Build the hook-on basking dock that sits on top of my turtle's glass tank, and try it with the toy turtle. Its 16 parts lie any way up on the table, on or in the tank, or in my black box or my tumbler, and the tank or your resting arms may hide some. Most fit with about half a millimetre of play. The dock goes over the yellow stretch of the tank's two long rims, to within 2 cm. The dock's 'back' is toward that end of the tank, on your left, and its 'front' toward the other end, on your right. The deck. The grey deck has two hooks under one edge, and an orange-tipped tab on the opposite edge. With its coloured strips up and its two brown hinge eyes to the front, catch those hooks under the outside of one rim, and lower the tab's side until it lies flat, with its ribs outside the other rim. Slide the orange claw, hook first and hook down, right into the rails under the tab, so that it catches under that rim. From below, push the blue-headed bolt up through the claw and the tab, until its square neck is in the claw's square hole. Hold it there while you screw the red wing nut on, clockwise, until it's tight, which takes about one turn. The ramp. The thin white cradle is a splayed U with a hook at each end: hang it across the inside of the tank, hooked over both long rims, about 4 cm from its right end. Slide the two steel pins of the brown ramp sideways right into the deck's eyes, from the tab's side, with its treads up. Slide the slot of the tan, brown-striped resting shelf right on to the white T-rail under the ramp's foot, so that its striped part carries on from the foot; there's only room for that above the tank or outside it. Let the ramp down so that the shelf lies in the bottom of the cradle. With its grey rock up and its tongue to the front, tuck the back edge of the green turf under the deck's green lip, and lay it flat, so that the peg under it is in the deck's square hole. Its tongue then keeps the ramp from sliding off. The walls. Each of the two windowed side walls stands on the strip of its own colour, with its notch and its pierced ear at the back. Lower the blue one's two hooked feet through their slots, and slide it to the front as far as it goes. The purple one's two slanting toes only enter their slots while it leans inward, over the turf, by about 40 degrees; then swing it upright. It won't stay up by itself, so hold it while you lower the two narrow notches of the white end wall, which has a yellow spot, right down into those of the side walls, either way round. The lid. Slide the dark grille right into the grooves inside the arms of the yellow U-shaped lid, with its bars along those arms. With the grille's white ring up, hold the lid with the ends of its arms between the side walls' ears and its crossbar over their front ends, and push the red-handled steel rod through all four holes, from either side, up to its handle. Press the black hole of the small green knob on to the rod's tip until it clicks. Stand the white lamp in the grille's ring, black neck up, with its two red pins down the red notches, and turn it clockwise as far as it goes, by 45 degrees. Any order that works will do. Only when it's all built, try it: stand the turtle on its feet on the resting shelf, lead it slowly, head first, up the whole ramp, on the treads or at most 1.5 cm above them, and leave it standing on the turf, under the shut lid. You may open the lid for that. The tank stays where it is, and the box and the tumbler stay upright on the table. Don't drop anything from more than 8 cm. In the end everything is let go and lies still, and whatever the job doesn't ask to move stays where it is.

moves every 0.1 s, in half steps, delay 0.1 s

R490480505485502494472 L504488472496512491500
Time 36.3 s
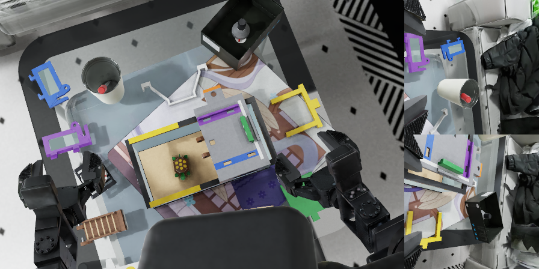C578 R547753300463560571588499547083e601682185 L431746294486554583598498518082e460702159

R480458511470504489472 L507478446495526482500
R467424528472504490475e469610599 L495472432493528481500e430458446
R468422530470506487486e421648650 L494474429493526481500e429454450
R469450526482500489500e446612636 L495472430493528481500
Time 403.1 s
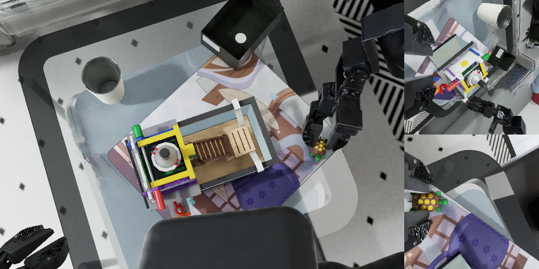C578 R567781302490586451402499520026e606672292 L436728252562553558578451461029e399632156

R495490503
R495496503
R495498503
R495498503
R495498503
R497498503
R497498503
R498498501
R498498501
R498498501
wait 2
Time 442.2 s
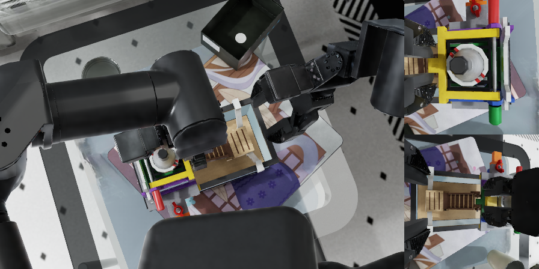C578 R527735306453587484467499594050e628652280 L496750294501600501469499595022e440642272

L504500501
L504500501
L504500501
L504500501
L504500501
L504500501
L504500501
L504500501
L504500501
L504500501
L504500501500500500515
L504500501500500500515
L504500499500500500513
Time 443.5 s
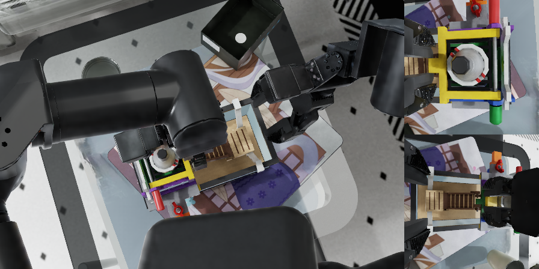C578 R527735306453587484467499594050e628652280 L496750294501600501468499595030e440642272

L502500501500500500506
hold
hold
hold
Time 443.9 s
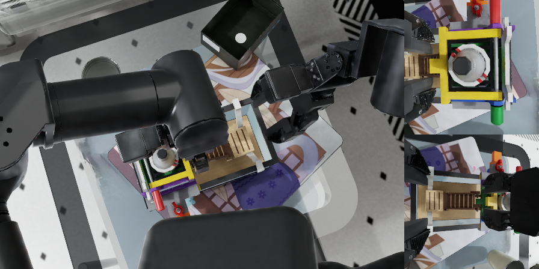C578 R527735306453587484467499594050e628652280 L496750294501600501468499595035e440641272

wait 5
L498484499
L496470499
L498446499
L500430500
L501452502
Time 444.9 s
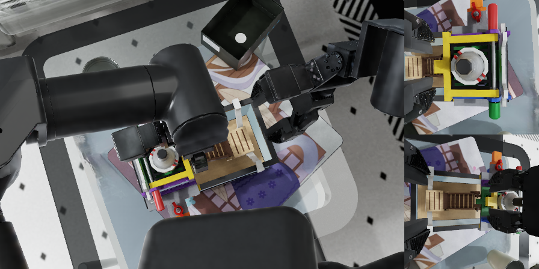C578 R527735306453587484467499594050e628652280 L496741294501600500468500595035e439637272

L499482504
hold
hold
hold
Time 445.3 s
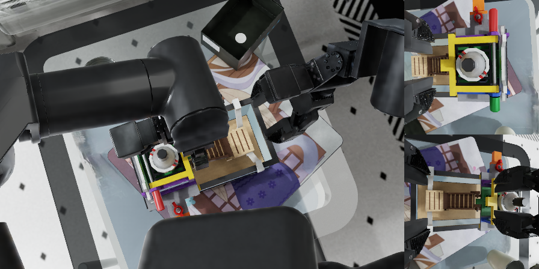C578 R527735306453587484467499594050e628652280 L496739294501600501468499595035e438635272

hold
hold
hold
hold
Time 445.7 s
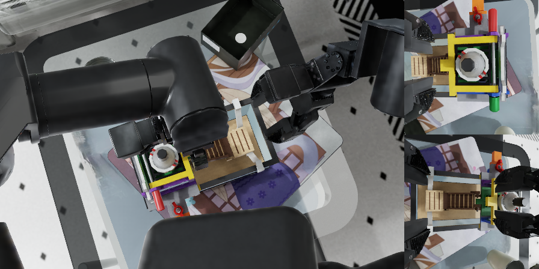C578 R527735306453587484467499594050e628652280 L496739294501600501468499595035e438635272

hold
hold
hold
hold
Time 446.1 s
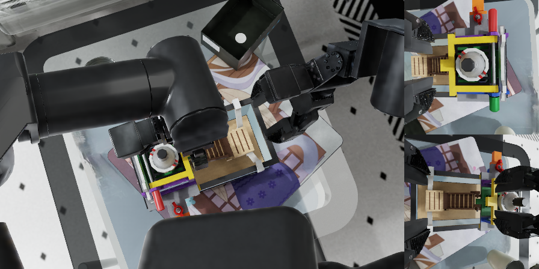C578 R527735306453587484467499594050e628652280 L496738294501600501468499595035e438635272

hold
hold
